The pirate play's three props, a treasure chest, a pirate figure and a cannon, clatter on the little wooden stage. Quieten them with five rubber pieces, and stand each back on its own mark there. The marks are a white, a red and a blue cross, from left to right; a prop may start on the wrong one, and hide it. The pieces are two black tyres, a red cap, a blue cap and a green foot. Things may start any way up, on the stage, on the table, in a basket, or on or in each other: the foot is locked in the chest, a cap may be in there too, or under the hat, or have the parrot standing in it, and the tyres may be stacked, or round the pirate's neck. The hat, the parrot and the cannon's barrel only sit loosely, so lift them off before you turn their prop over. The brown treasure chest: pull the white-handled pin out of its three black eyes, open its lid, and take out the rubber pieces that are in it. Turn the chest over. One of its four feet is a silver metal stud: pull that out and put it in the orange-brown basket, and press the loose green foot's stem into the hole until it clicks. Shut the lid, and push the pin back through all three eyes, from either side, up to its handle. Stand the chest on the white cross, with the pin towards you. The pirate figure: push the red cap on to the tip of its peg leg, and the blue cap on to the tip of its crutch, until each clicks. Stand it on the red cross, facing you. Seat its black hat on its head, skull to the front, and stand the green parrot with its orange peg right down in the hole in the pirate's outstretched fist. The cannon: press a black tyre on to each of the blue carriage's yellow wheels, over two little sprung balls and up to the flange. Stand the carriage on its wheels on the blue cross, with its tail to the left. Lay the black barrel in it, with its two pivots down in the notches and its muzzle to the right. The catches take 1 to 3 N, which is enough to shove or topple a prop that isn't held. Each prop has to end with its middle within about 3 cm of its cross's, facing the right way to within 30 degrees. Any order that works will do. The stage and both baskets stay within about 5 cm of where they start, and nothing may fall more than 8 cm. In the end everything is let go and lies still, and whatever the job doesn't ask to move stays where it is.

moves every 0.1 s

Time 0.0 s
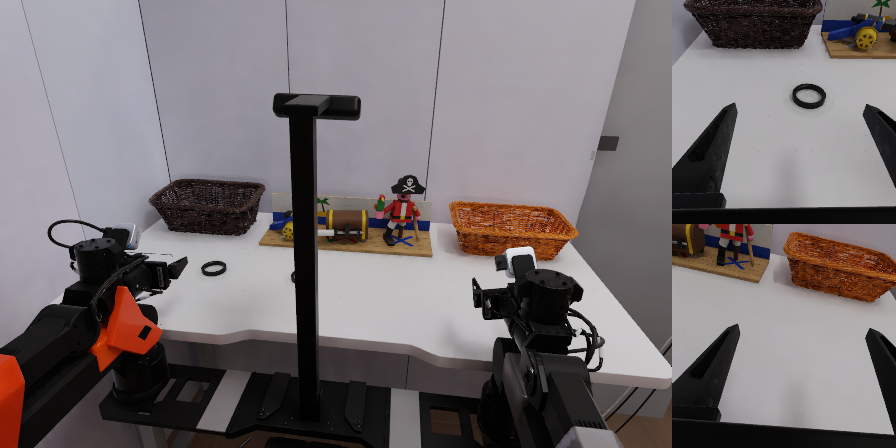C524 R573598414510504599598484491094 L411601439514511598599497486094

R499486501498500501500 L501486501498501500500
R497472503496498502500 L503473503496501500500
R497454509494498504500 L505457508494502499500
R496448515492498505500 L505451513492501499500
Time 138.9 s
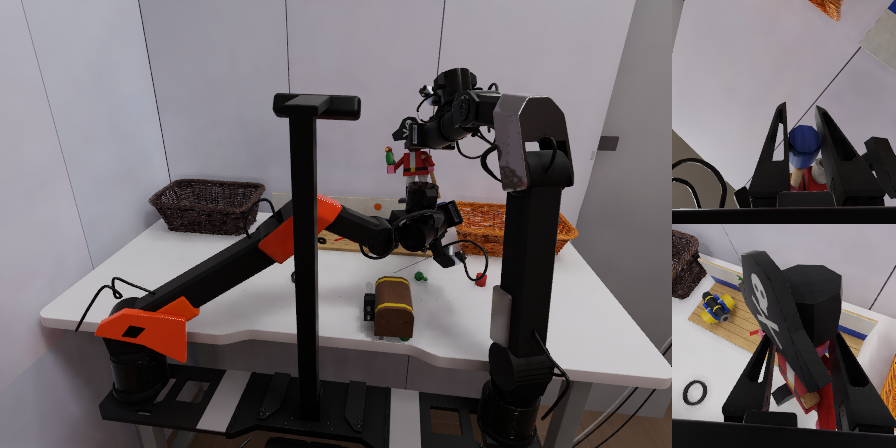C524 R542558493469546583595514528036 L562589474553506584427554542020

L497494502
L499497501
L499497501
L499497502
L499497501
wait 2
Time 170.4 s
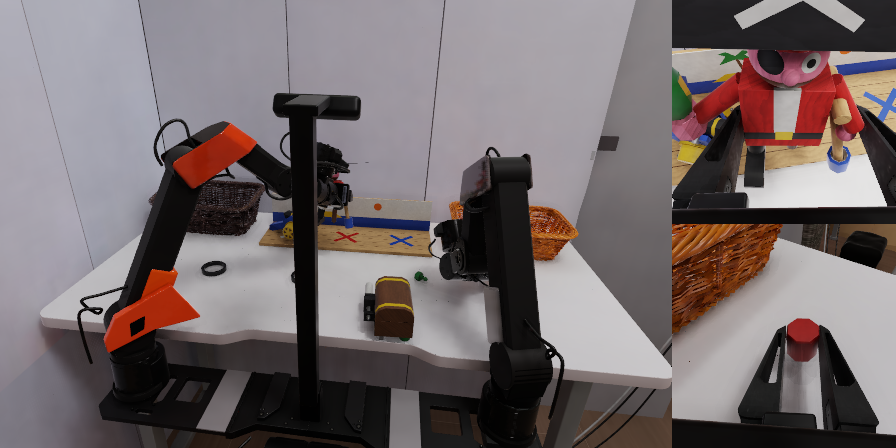C524 R604619461591521535536497407023 L497591501528542586596498471078

R488487509497492500490 L476478474496505500490
R485487511495490499490 L473479475496504499490
R485486511495490499490 L474480475496504499490
R484487510495489499490 L473481475497503499490
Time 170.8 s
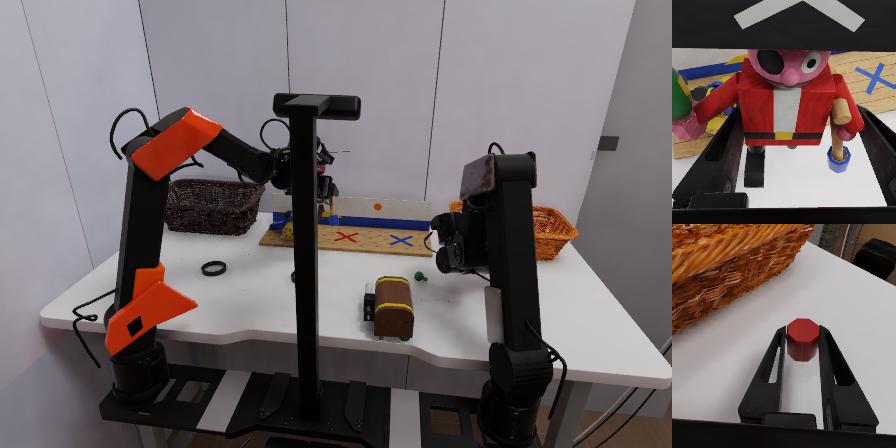C524 R600616464587524544548487413023 L488585491534547582593496464078

R484486510495489499490 L471482476498503499490
R484487510495489498490 L471483476498503498490
R484487510495489498490 L470483477498502498490
R484488509495489498490 L470483477499502498490
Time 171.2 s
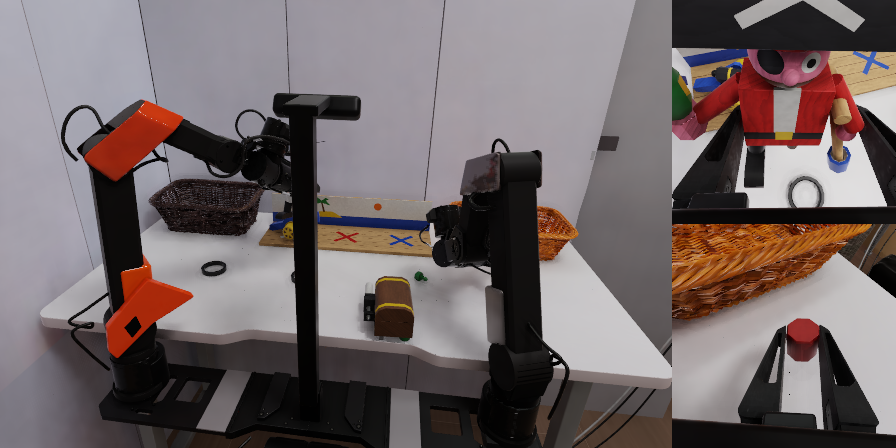C524 R594613468580527554560476424023 L477580482537549579592493461078

R484488508496489498490 L471484477499502498490
R484489508496489498490 L470484477500501497490
R483490508496488498490 L470483477501501497490
R483490508496489497490 L470484477501501497490
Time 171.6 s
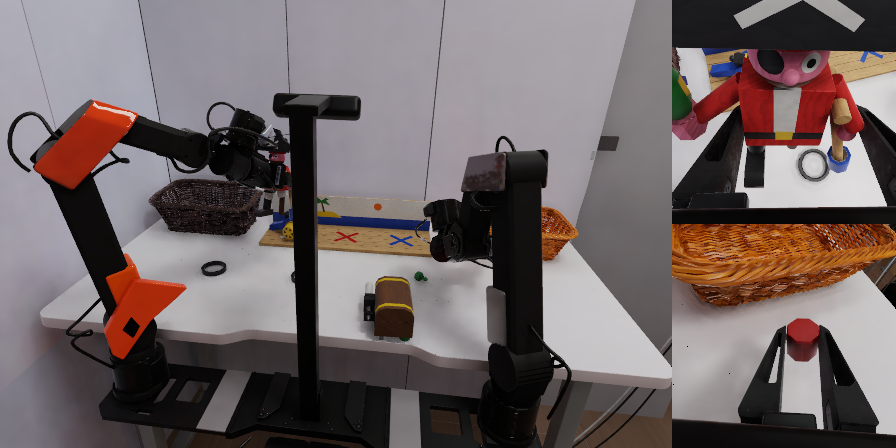C524 R588611471572530563570467436023 L466575474540549577591490459078

R483490507496489497490 L470484478502501497490
R483490508496488497490 L470484478503501497490
R483490507496488497490 L470485478504501497490
R482490507497489497490 L470485478504500496490
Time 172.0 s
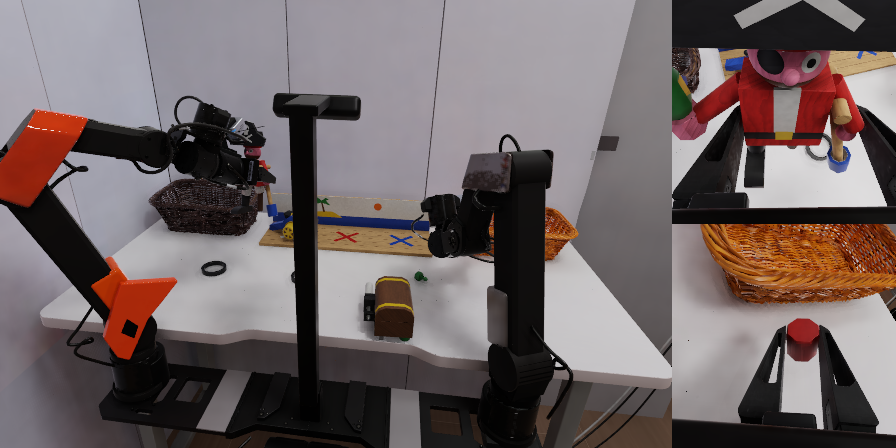C524 R582609474563532571577458451023 L455569466543544579590488457078

R482490507497488496490 L469485478505500496490
R482491507497488496490 L470485478505500496490
R479491507496487496490 L472485479506500496490
R474490509496484494490 L473485480506500497490
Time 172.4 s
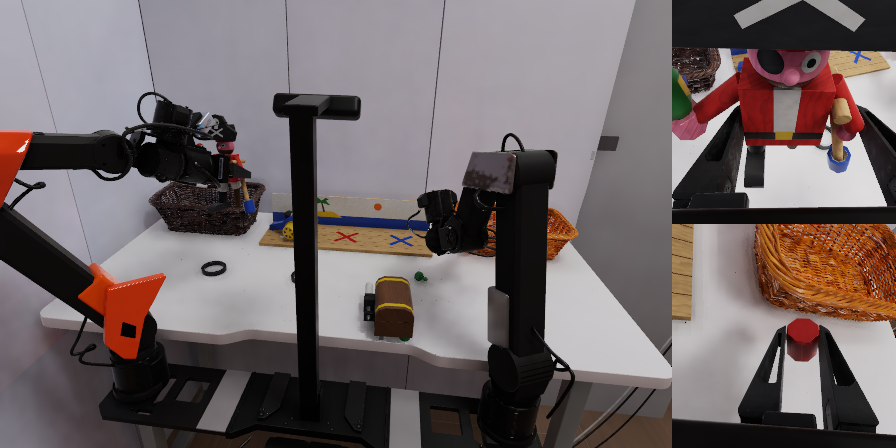C524 R575608477551535578580449470023 L445564458546537581589486456078

R472489509496482493490 L483491487504500498490
R472489508497482494490 L493496495
R472489508498482494490 L499500500
R471489508498482493490
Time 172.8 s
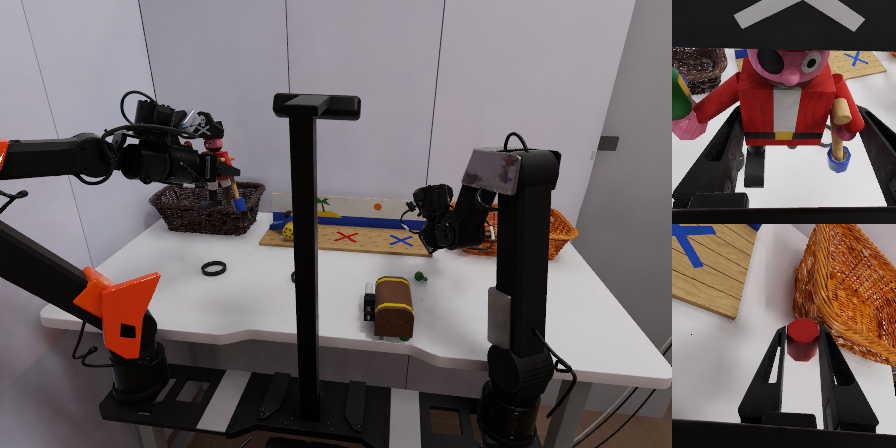C524 R564606481534537587579439495023 L441562456546534582589486456078

R470490507499483493490
R470489507500483493490
R469490506500482492490
R469489507500482493490
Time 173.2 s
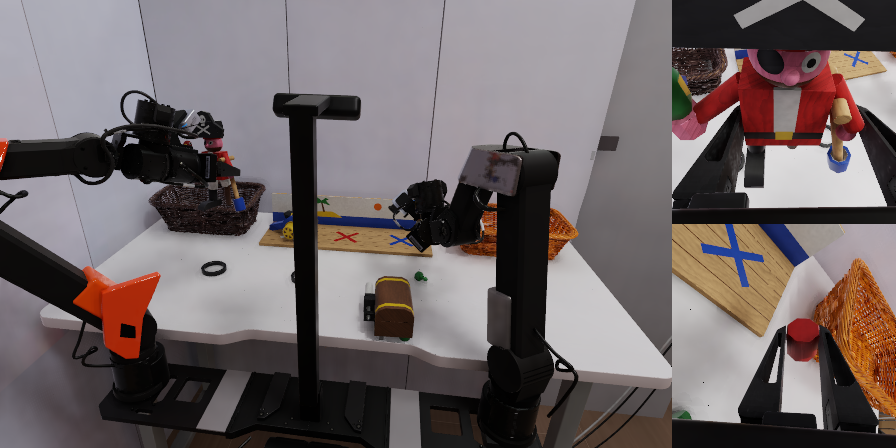C524 R553604483516537591569430516023 L441562456546534582589486456078

R468489506501482493490
R468490506502482492490
R467491505503482492490
R467490505504482493490
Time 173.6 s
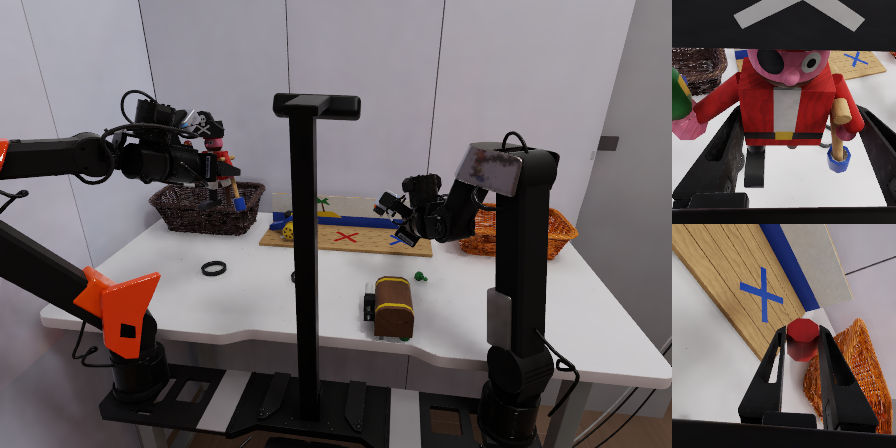C524 R541600486497535594554422531023 L441562456546534582589486456078

R466491504504482493490
R466492503504482492490
R466492503505482492490
R466492503506483493490
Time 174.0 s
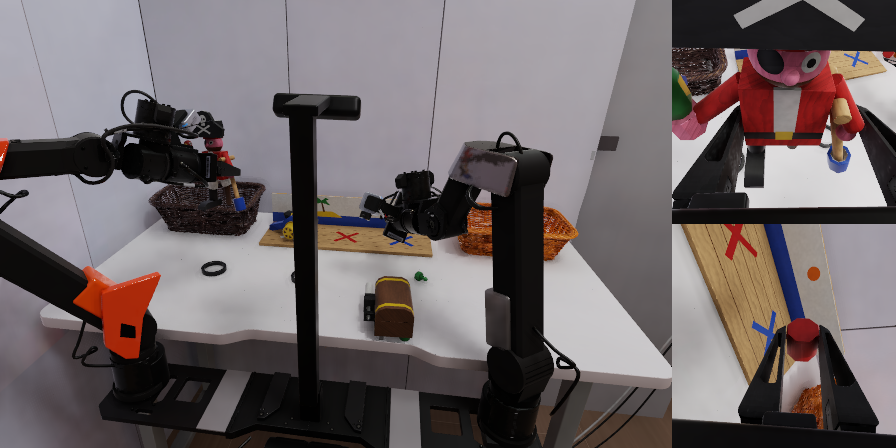C524 R528598487477532592535415538023 L441562456546534582589486456078

R466492502507483493490
R465492501507483493490
R465492501508483494490
R465491500508483494490
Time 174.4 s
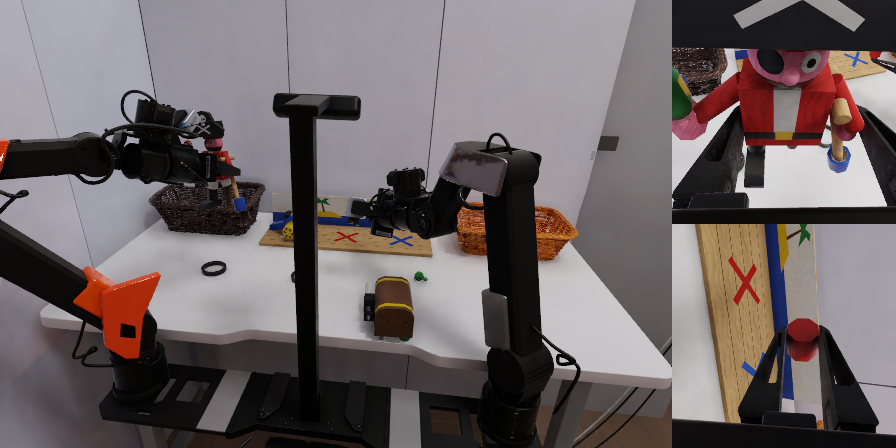C524 R515595488459527587516408536023 L441562456546534582589486456078

R466492499509484494490
R466492499510484494490
R466493498510484494490
R466493497511484495490
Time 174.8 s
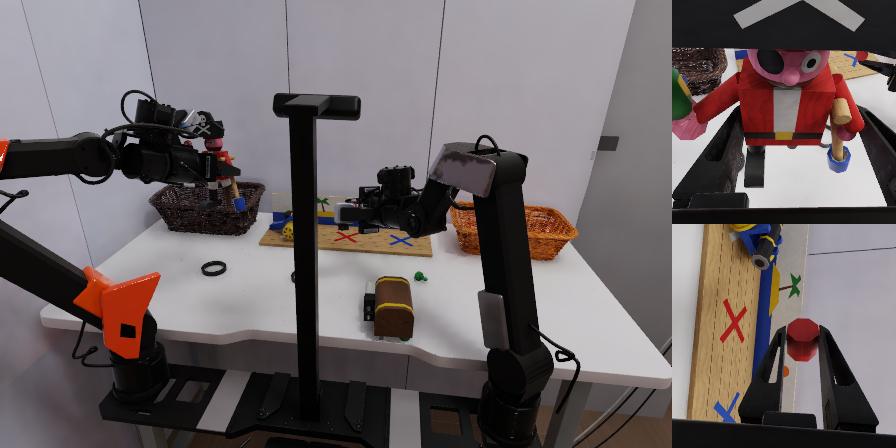C524 R503592487442521579499403525023 L441562456546534582589486456078

R466492496512484496490
R467493496512484496490
R467494495512485496490
R468494494513486496490
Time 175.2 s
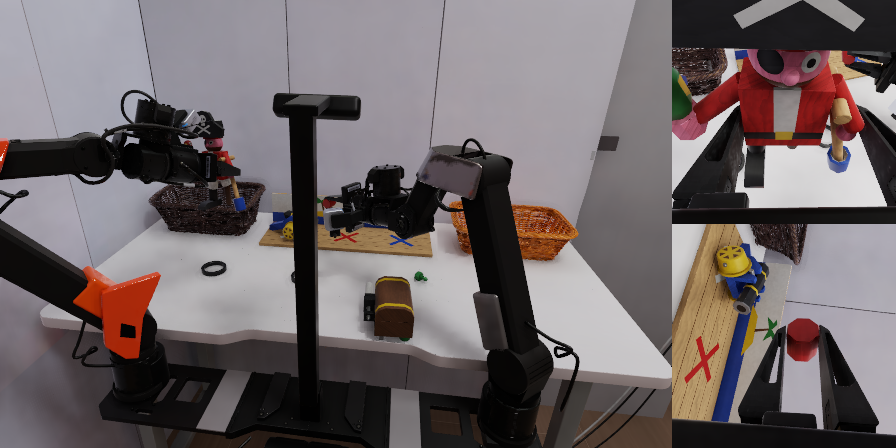C524 R491590486428514568488401507023 L441562456546534582589486456078

R468494493514486497490
R469495492514486497490
R469496492514486497490
R469496491515486498490
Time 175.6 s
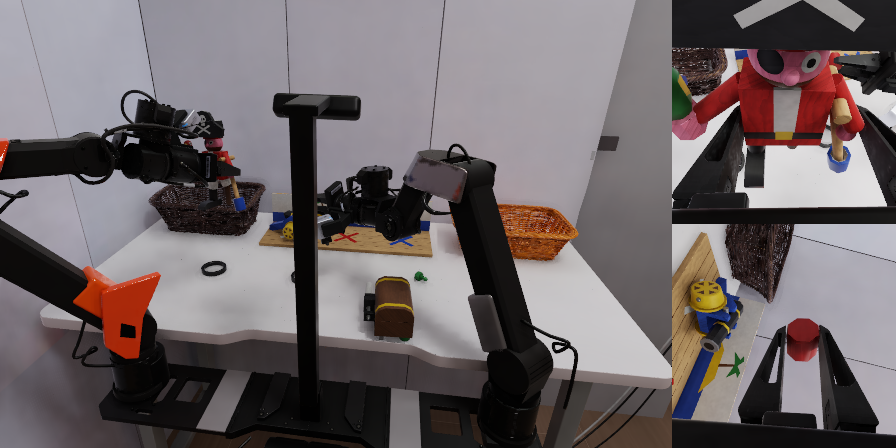C524 R479588483416506554483403485023 L441562456546534582589486456078

R471496490515487499490
R472497489515487499490
R472498488516487499490
R473498488516488500490
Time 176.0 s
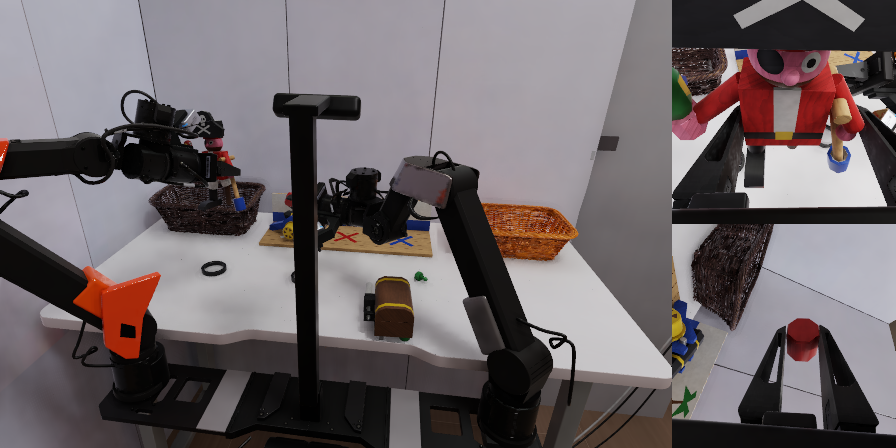C524 R469586479408498539485409461023 L441562456546534582589486456078

R474499487516488501490
R474500486516488501490
R475501486517489501490
R476501485517489502490
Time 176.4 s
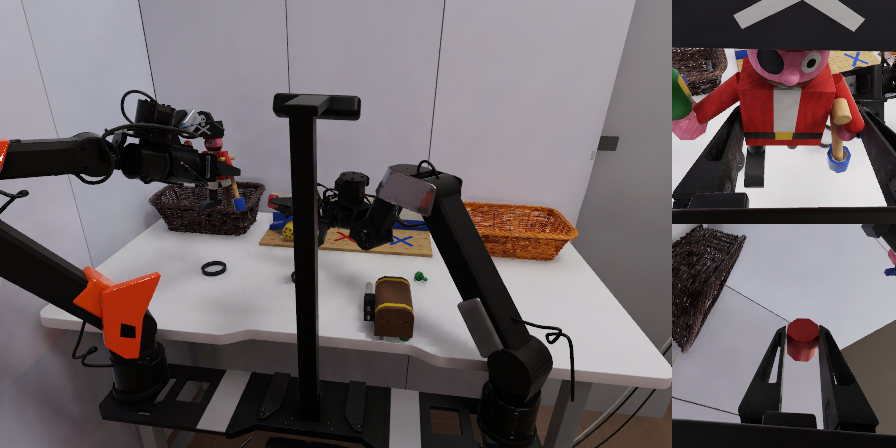C524 R460586474403491523493421439023 L441562456546534582589486456078

R478502484517489503490
R479503484517490503490
R479504483517490503490
R480504482517490503490
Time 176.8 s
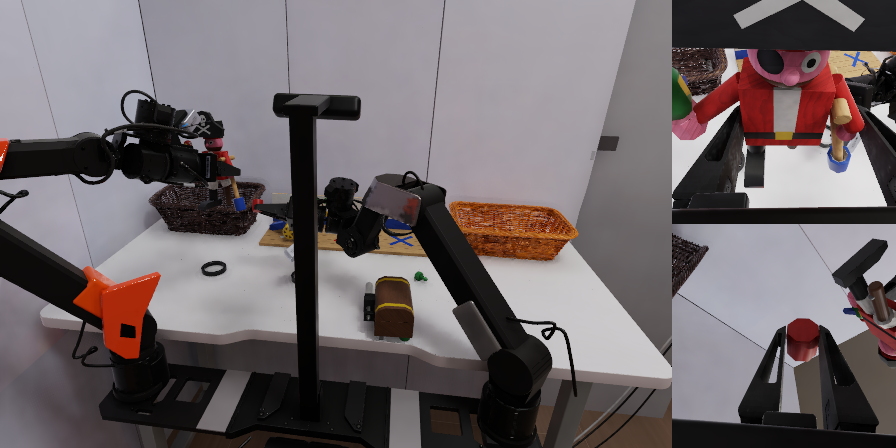C524 R452587468401485506505438421023 L441562456546534582589486456078

R481504482517491504490
R482504481517491505490
R483505480517491505490
R484506481517491505490
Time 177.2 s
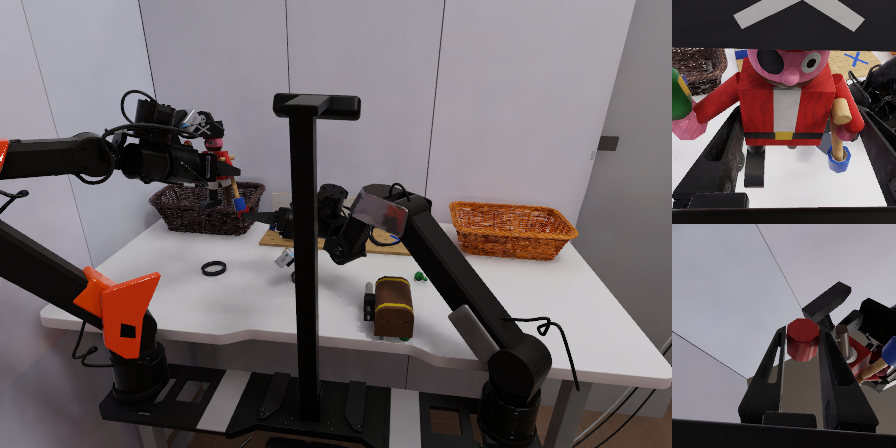C524 R446588461403480490518460410023 L441562456546534582589486456078

R490504488510494504490
R492502489509496504490
R492501487511495504490
R491500486511495504490
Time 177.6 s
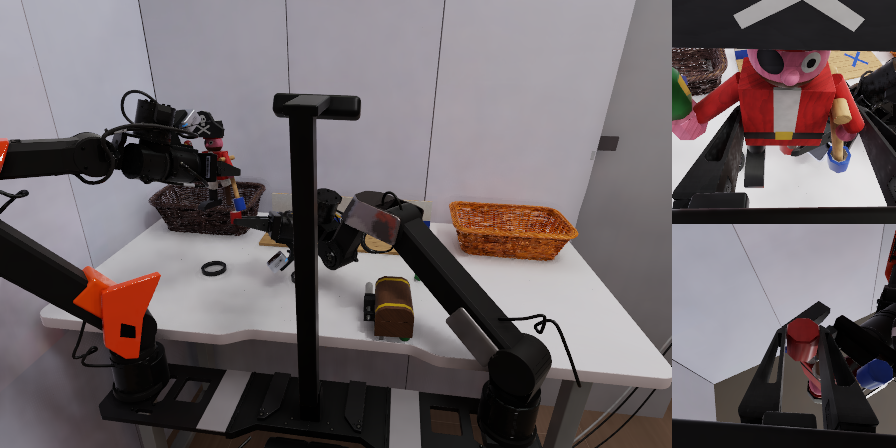C524 R443589457404478480525474407023 L441562456546534582589486456078

R494500490506497503490
R496497495503498502490
R498492497502498502490
R498489497502499502490
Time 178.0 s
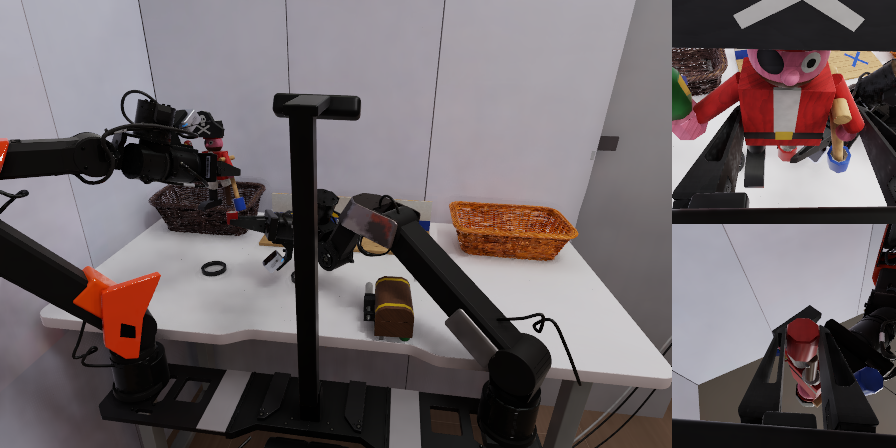C524 R441588456405477477528479406023 L441562456546534582589486456078

R498490496503499501490
R497489496503499501490
R498490496
R499491496
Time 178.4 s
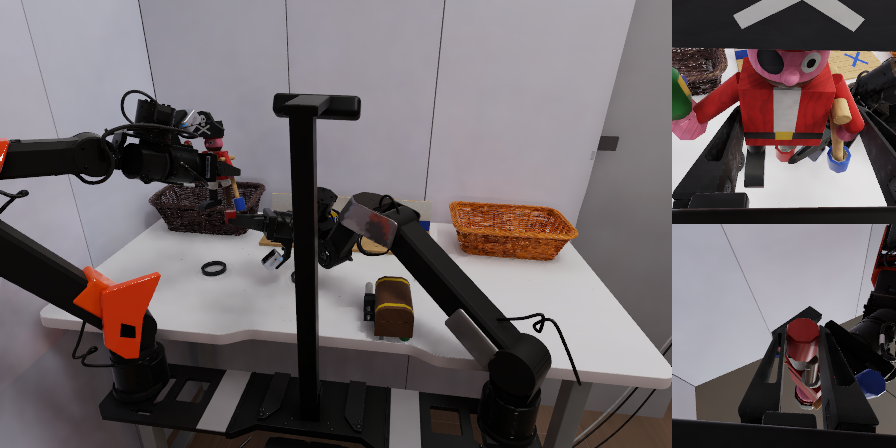C524 R441588456405478476528480406023 L441562456546534582589486456078

R499493497
R499494497
R499494497
R499495496
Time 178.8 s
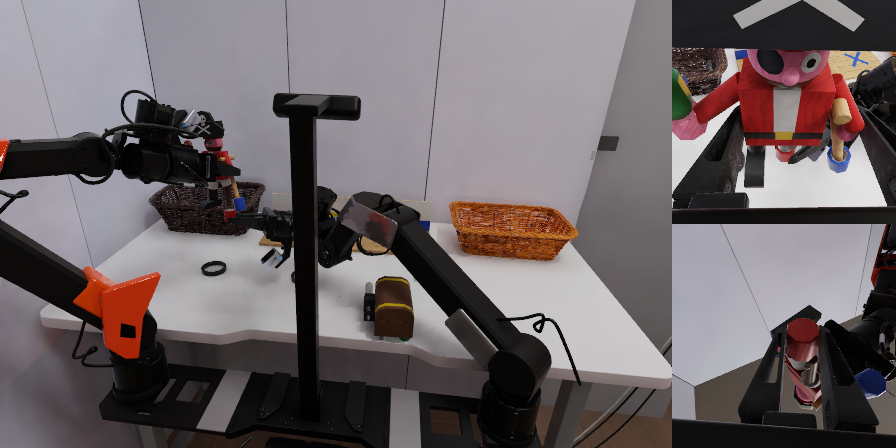C524 R440587455405478476528481406023 L441562456546534582589486456078

R500496497
R500497498
hold
hold
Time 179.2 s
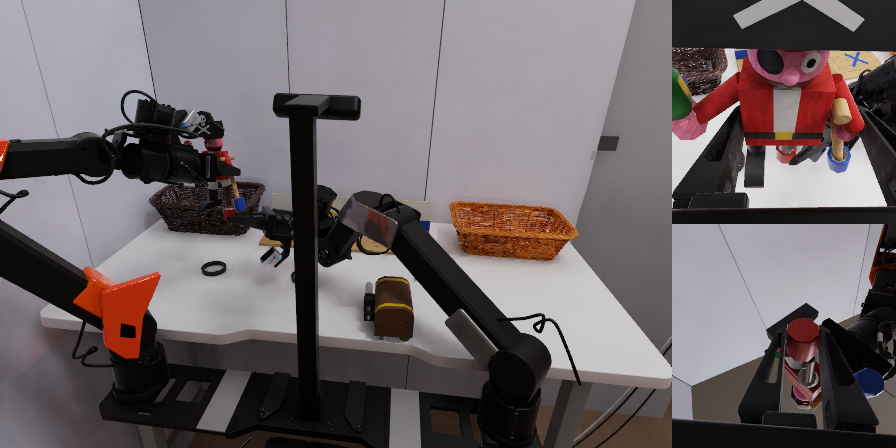C524 R440586455406477476529481406023 L441562456546534582589486456078

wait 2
R501498499501500501490
R502496498502500501490
R502494498503500501490
R502493498
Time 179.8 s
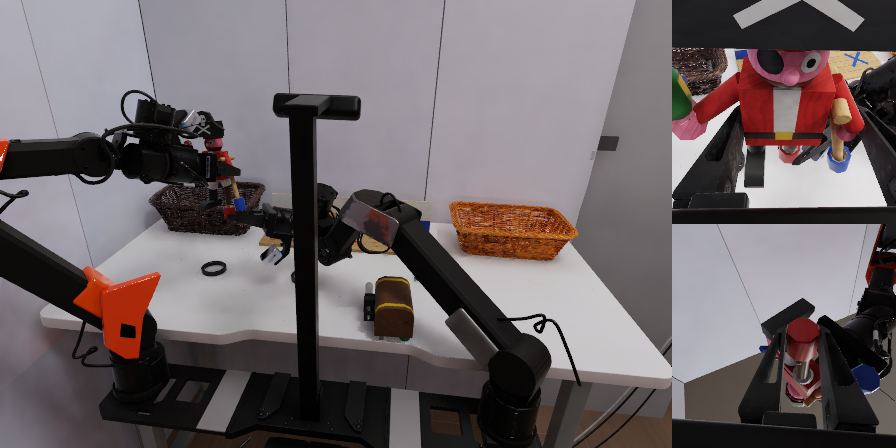C524 R441584454406477475529485405023 L441562456546534582589486456078

R501496499
hold
hold
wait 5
R500497500
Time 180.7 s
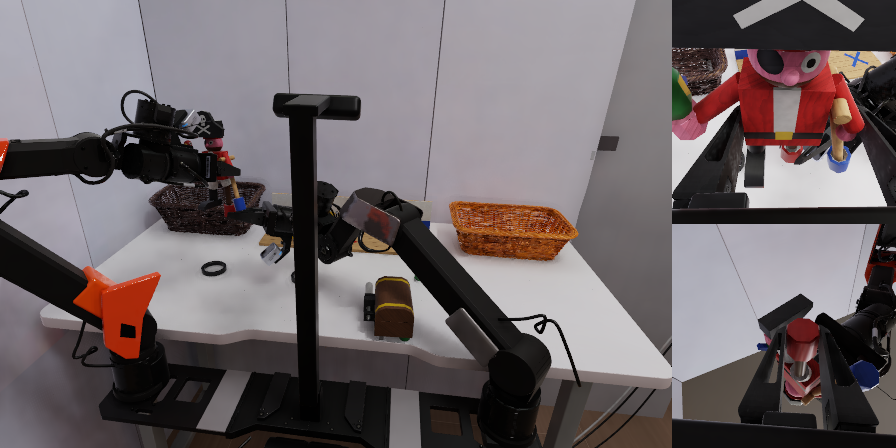C524 R441583454406477475529485405023 L441562456546534582589486456078

R500493501
R500490501
R500488501
R500487501
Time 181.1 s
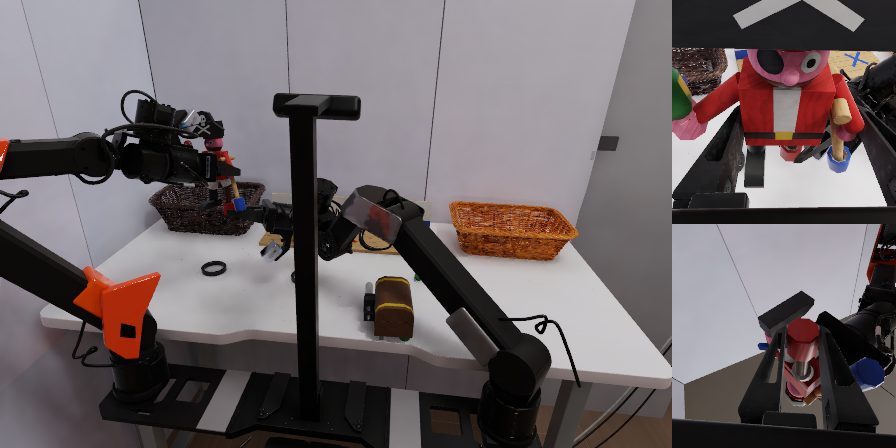C524 R441582454406478475529484406023 L441562456546534582589486456078

R501487501
R501487501
R500487502
R501489501
